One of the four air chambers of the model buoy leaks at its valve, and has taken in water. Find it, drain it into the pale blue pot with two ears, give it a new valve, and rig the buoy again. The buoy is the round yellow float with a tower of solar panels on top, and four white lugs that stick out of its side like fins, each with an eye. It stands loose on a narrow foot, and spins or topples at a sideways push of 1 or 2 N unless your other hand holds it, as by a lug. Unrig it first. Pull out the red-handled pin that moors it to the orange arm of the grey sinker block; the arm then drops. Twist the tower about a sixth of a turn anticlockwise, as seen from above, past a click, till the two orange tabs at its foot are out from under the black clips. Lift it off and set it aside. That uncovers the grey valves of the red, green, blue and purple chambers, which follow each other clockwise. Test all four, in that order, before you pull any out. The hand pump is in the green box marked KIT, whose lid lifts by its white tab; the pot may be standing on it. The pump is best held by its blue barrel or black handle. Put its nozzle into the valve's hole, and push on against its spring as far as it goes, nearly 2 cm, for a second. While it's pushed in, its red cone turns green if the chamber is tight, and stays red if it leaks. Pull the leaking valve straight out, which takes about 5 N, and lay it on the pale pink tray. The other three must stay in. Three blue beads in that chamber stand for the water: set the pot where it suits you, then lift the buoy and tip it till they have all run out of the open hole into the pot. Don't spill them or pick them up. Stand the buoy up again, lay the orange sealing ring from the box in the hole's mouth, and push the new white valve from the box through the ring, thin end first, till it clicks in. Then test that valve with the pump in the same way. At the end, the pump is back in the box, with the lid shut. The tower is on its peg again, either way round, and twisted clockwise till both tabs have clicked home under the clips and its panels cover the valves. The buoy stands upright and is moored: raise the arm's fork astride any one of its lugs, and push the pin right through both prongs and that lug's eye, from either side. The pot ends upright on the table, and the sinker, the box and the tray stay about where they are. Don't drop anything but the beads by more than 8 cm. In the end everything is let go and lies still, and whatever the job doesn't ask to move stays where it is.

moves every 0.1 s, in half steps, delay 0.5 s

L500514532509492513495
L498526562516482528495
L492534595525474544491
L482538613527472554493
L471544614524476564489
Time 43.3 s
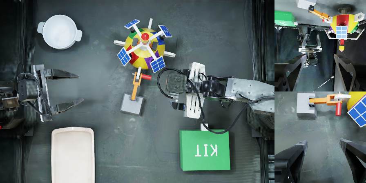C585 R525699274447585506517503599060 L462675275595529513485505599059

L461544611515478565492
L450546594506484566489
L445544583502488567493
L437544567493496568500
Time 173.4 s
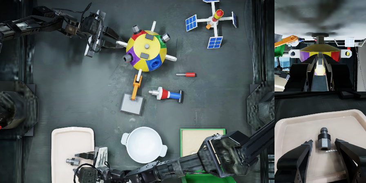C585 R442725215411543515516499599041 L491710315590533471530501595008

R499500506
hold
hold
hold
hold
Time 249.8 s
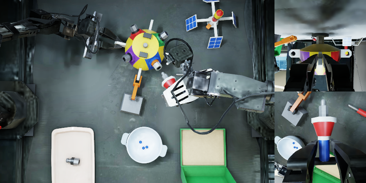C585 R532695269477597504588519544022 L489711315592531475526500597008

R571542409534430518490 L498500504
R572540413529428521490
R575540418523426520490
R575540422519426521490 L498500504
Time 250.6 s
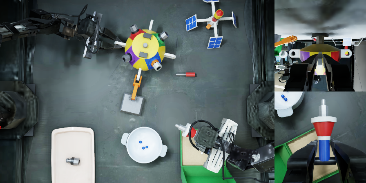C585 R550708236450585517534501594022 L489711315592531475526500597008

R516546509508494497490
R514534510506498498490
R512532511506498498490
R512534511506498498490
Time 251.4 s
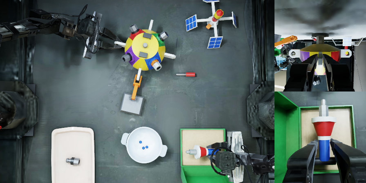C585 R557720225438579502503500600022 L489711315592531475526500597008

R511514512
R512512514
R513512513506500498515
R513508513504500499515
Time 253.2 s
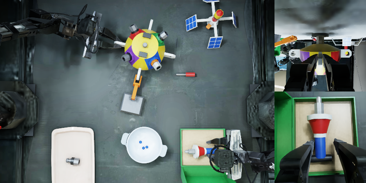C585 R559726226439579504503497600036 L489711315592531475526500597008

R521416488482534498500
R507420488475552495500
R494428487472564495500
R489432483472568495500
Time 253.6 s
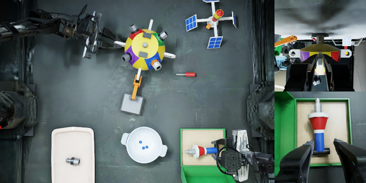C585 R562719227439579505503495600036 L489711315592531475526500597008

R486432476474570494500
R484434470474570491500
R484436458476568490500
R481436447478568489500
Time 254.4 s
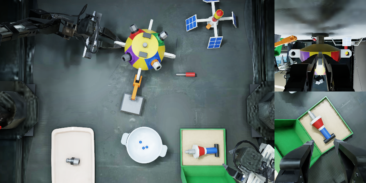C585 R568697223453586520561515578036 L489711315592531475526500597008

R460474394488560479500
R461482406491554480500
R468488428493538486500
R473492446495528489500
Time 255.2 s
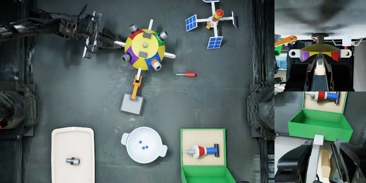C585 R562687192495595529599502510040 L489711315592531475526500597008

R490486500495502503500
R490486500495502503500
R490486500
R494488499
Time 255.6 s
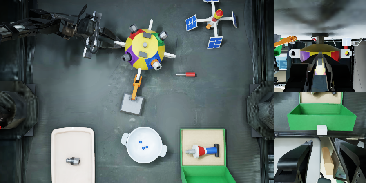C585 R561687187502596529600498502040 L489711315592531475526500597008

R497492499
R500494500
R500494500
R502494499
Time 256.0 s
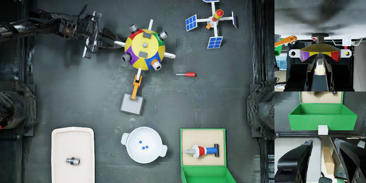C585 R560687187502596529600498501040 L489711315592531475526500597008

hold
hold
hold
hold
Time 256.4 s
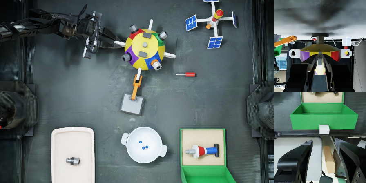C585 R559686187501596528600499500040 L489711315592531475526500597008

hold
R501516509
R504534517
R505548521
R503550522
R502544518
R501538516
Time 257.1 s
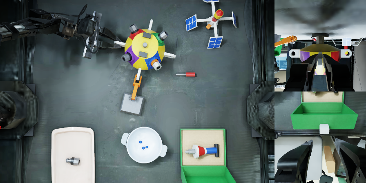C585 R559686187501596527600499500040 L489711315592531475526500597008

R502528513
R501522512
R501514512503504498495
R502510511503504498495
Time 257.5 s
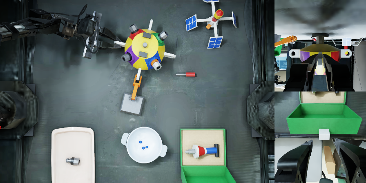C585 R560692189500596526600499501040 L489711315592531475526500597008

R501508509503502498495
R502510506503502498495
R503510508503502498495
R503510505503502498495
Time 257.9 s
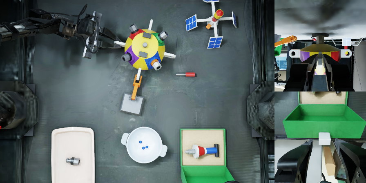C585 R560696190500597526600499501039 L489711315592531475526500597008

R502510506
R501508504
R501506504
R501504502
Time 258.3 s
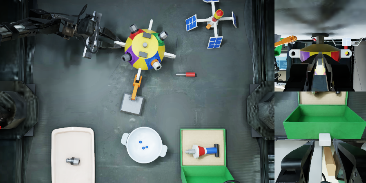C585 R560696190500596526600499501033 L489711315592531475526500597008

R500504500
R500502500500500500495
R500500500500500500495
R500500500500500500495
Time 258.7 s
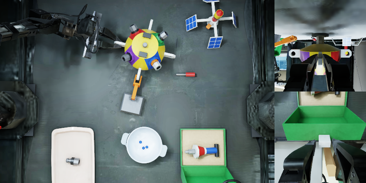C585 R560696191501596527600499500029 L489711315592531475526500597008

R499500498500500500495
R501500497500500500495
R500498500500500500495
R500498500500500500495
R499500498500500500495
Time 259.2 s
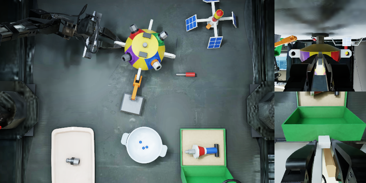C585 R560696191501596528600499500024 L489711315592531475526500597008

R500498500500500500508
R500498500
R500490514484500501500
R500480532468500500500
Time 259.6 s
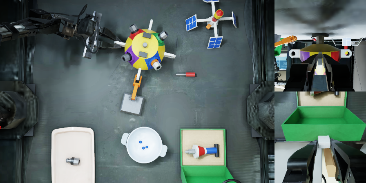C585 R560696191501596528600499500022 L489711315592531475526500597008

R499470556450500500500
R497466570441502502500
R498474579438504501500
R499480578436504502500
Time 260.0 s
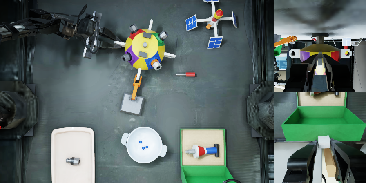C585 R560696191502596527600498500022 L489711315592531475526500597008

R502490578439504503500
R501498577439504503500
R502508574443506502500
R500516572447506500500
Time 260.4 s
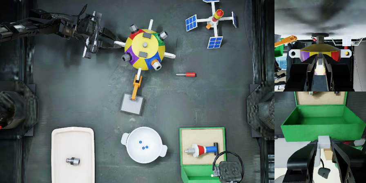C585 R560693202503600495600497502022 L489711315592531475526500597008

R501526569456506499500
R501532569463506499500
R500542565474504498500
R501550562481504496500
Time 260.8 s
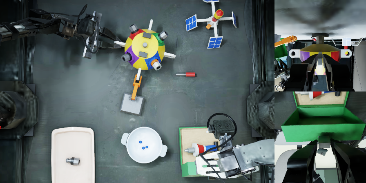C585 R560692215503592460600498503022 L489711315592531475526500597008

R502560557486502497500
R501566552492502498500
R503570544
R502574539
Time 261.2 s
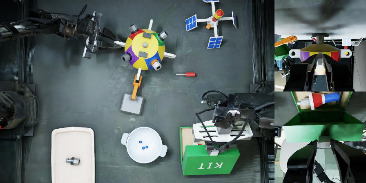C585 R560696227502581441600499502022 L489711315592531476526500597008

R503572529
R503566519
R502550511
R502538506
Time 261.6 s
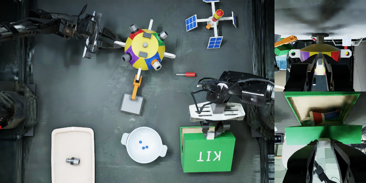C585 R560705236503577437600498502022 L489711315592531476526500597008

R503522501
R503512498
R502506496
R502504496
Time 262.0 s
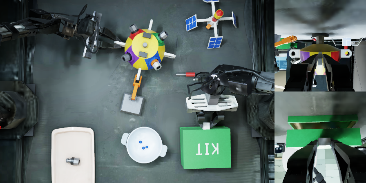C585 R560716242503577437600498502022 L489711315592531476526500597008

R502504496497502499520
R503504498497502499520
R502504499497500499513
hold
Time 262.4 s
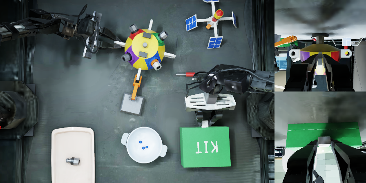C585 R560719243503577437600498502022 L489711315592531476526500597008

hold
hold
hold
hold
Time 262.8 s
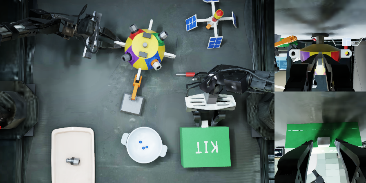C585 R560720242503577436600497502041 L489711315592531476526500597008

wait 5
R500490507
R500480514
R499464530
R494450541
R488454568516504499500
R483464589529506493500
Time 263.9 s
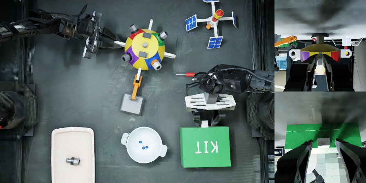C585 R561720242503576435600497502041 L489711315592531476526500597008

R479470616547510487500
R475472635556514486500
R479472647563518486500
R483470654566522484500
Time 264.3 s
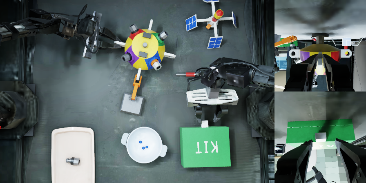C585 R561715248505577436600495501041 L489711315592531476526500597008

R493466657568526483500
R500466657568528483500
R513470655567532481500
R522472654566534480500
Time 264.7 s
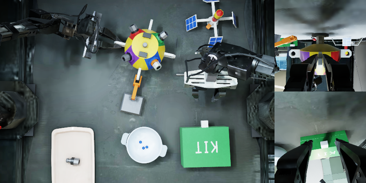C585 R559712267509590457599487492041 L489711315592531476526500597008

R529472650566534480505
R532470647566532480505
R529468632561526483500
R525466616555522485500
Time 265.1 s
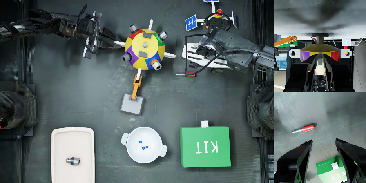C585 R560707296517598496592483466041 L489711315592531476526500597008

R515470586542514491500
R509474567533510495500
R504478541521506498500
R500484524513502501500
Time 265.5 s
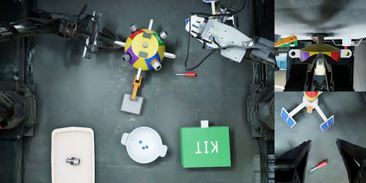C585 R566704319532591526581488442046 L489711315592531476526500597008

R494484516508500502500
R495484513507500503500
R495486511507502503500
R493486512507500503500
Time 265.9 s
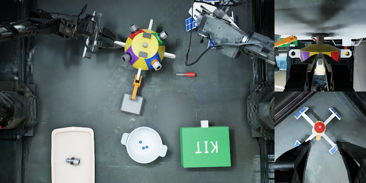C585 R569702330539584539576495435046 L489711315592531476526500597008

R493488507
R496492505
R497494502
hold
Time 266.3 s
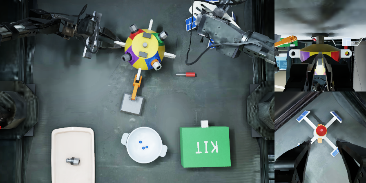C585 R569701331539583540576496435046 L489711315592531476526500597008

hold
hold
hold
hold
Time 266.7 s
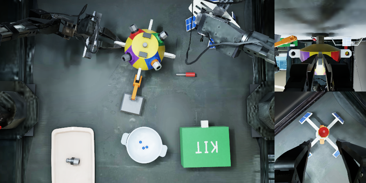C585 R569700332539582542576498435046 L489711315592531476526500597008

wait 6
R506514506
R516530513
R523540516
R528548517499504496500
R526546514
R523542509497502495500
R521536505497500495500
R517530503497500495500
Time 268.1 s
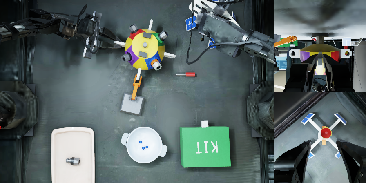C585 R568701334537582544576501435046 L489711315592531476526500597008

R514524500497500495487
R513520498497502495487
R512518497495502496492
R512516497495502496500
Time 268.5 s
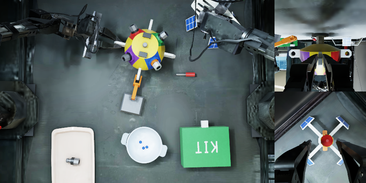C585 R571706337537582544575502434046 L489711315592531476526500597008

R511518495495502496500
R509516496
R503508498498500497466
R502502499499500498466
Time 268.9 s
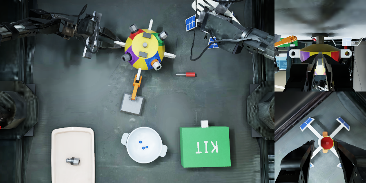C585 R571707338537582545576502435034 L489711315592531476526500597008

R501500497499500498477
R501500497499500498477
R502500499499500498477
hold
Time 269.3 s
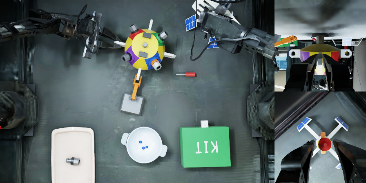C585 R572709337538582543575500434029 L489711315592531476526500597008

R501486497
R500474500
R497448499
R496426501
R472402502505488511490
R451388499506476520490
R428372491508458526490
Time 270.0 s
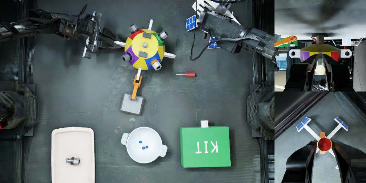C585 R573708337540582542575497434024 L489711315592531476526500597008

R412360480511446531490
R402352470514436532490
R401352461516432530490
R398364453516426523490
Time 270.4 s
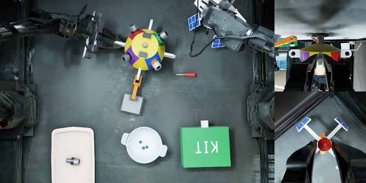C585 R572699336538582542577497437024 L489711315592531476526500597008

R396376450515424519490
R389402447515422512490
R386418446516422509490
R376452446513422501490
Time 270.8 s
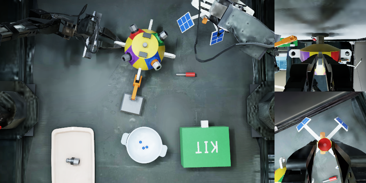C585 R557676333507584553595511470024 L489711315592531476526500597008

R372480447511424495490
R366520445509426489490
R364544445509428484490
R390558456508444490490
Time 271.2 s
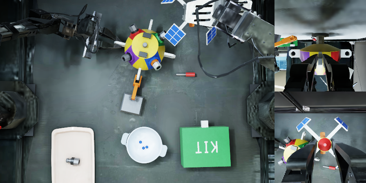C585 R539661326478581555597514518024 L489711315592531476526500597008

R417562462504460495490
R450548480504478502490
R476544490502490503490
R487526492501496504490
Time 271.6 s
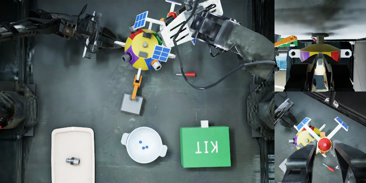C585 R518665318464582545580503560024 L489711315592531476526500597008

R490516492
R490504492
R491496494
R491490494
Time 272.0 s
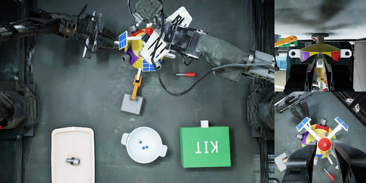C585 R508675314460582540569499572024 L489711315592531476526500597008

R491492494
R488492493
R488492493
R491490494
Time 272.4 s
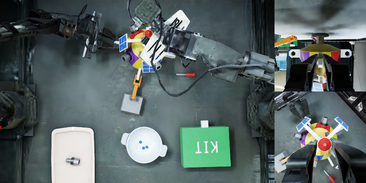C585 R508679314460583539568498573024 L489711315592531476526500597008

R494494494
R499496498
R497494499
R498494501
R500496500
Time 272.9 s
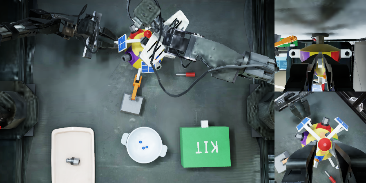C585 R507678313459582539568499573024 L489711315592531476526500597008

R500496500
hold
R500496500
R500496500
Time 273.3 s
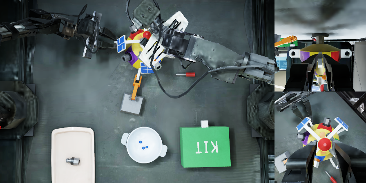C585 R507678313458582539568499574024 L489711315592531476526500597008

R499496503
R501498502
R500496500
R499496503
R500496500
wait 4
R496500498
R494504494501502502490
R496504498
R494506494
R499506496
R499506498
R501508497
R501508497
R499506498
R501508497
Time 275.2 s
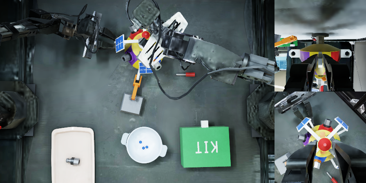C585 R506678313457581540568500573024 L489711315592531476526500597008

R502506499
R500504500
hold
R500504500
R503504501
R500504500
R500504500
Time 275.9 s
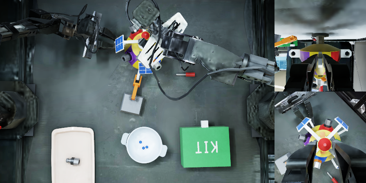C585 R506678313457581540568500573024 L489711315592531476526500597008

R500504500
R502504499
R501504502
R502504499
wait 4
R500504500
R499508498501500497490
R497508499
R498512501
R498510501
R499514503
R498514501
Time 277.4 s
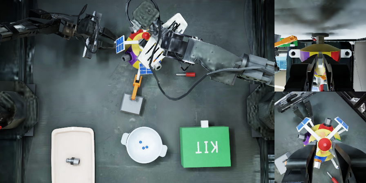C585 R506679312458581540568500573024 L489711315592531476526500597008

R498512501
R498510501
R498510501
R500506500
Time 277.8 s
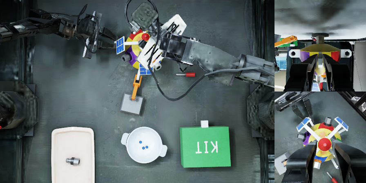C585 R506681312459582540568499573024 L489711315592531476526500597008

R498504501
hold
hold
hold
